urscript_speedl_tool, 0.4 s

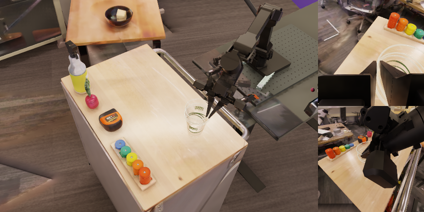R 173 778 618, -45 62 -64, -86 -11 50, 3. Camera 920, 0 76 65, 100 0 0

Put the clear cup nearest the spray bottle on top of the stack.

speedl(in_tool([-0.011, 0.000, 0.011, 0.00, 0.00, 0.00]), a=5)
rq_move(255)
